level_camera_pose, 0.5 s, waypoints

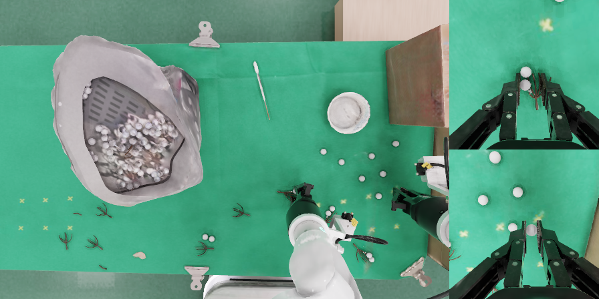R 358 827 -179, 1 100 4, 100 -1 3, 13. L 128 871 -196, 5 100 8, -28 9 -96, 24. Camera 889, -6 99 -10, 100 6 0
R590707205501600504600499503013 L532718201505600508472509404024

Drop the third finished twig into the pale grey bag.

R547703194494600505598505517000 L507689199502600507467507406002
